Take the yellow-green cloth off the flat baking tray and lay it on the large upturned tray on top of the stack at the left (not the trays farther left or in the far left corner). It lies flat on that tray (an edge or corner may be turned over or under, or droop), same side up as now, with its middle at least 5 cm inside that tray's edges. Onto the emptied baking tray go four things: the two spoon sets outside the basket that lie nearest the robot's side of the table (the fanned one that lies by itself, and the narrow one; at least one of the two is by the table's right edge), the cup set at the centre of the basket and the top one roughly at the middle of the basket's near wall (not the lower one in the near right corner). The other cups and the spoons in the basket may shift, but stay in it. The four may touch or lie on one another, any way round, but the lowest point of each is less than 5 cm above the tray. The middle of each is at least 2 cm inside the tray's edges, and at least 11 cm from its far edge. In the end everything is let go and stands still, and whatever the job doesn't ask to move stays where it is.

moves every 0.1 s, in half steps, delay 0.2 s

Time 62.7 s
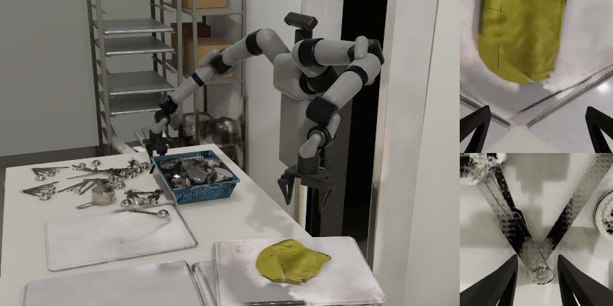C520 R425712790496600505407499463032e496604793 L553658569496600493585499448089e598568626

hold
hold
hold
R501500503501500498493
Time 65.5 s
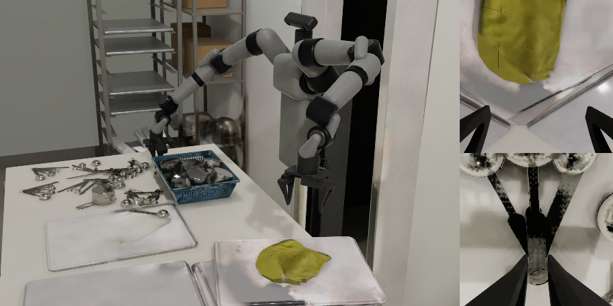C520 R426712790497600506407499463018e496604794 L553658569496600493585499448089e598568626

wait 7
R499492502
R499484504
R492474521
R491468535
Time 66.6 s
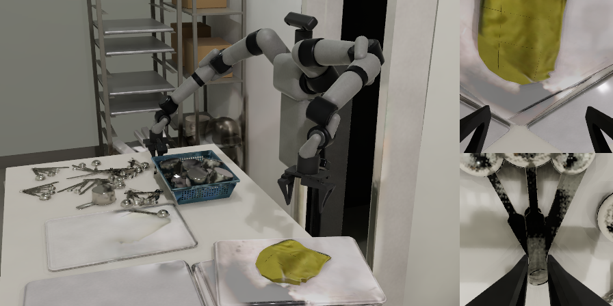C520 R426712790497600505407499463017e496603794 L553658569496600493585499448089e598568626

R487448540
R482434538
R483426522
R489426507
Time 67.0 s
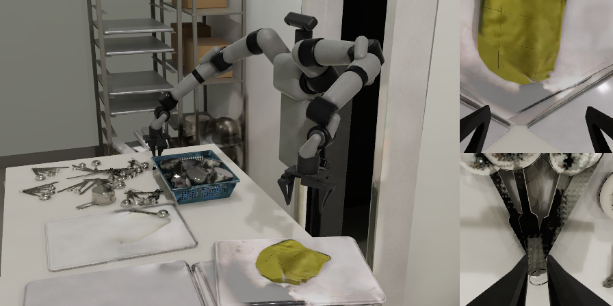C520 R424705795498600506407500464017e497600795 L553658569496600493585499448089e598568626

R494450504
R498478510
R504494508
R507498505
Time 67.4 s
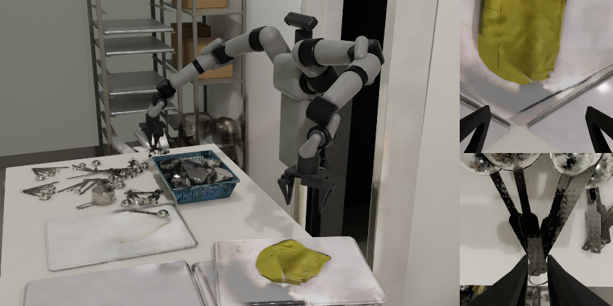C520 R421695796496600506407498463017e498595797 L553658569496600493585499448089e598568626

R507498505
R505498504
R503498503
hold
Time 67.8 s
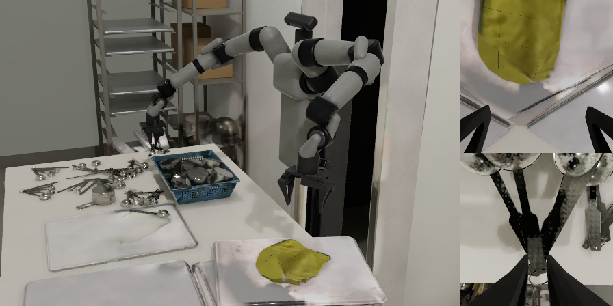C520 R422695796496600506407499463017e498594797 L553658569496600493585499448089e598568626

hold
hold
hold
hold
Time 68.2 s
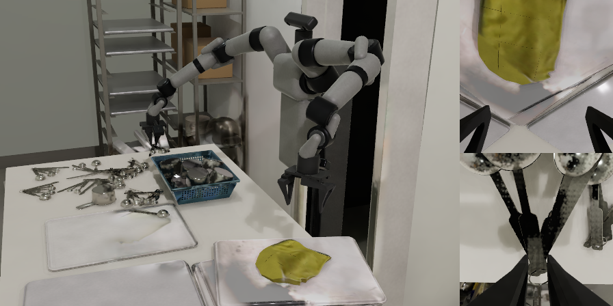C520 R423694796498600505407500463017e499592798 L553658569496600493585499448089e598568626

R494456498500496500490
R489410496500490500490
R475382487499490504490
R470378478500490506490
R478410439500482504490
R481436401500474506490
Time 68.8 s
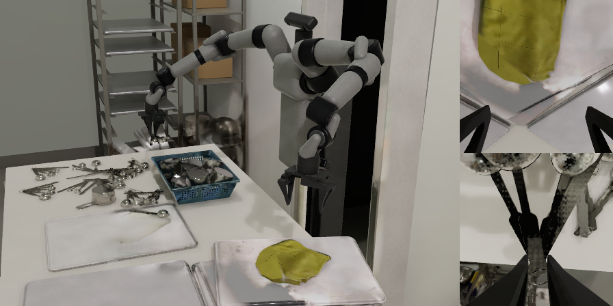C520 R421677794498600506410500457017e501586799 L553658569496600493585499448089e598568626

R487468380500470504490
R489492368500472504490
R490500366500474504490
R492500367502474505490
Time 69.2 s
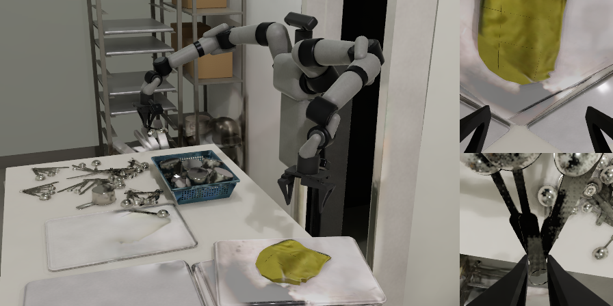C520 R419669773494600503419497441017e500582796 L553658569496600493585499448089e598568626

R495496368502476505490
R500496368502476505490
R504498369502478507495
R507500366499478508500
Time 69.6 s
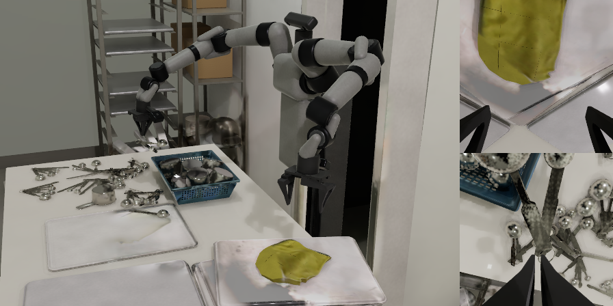C520 R419669744491600503432496427000e495584787 L553658569496600493585499448089e598568626

R511500366497480509500
R500500500500500500500
R500500500500500500500
R487500512501504503500
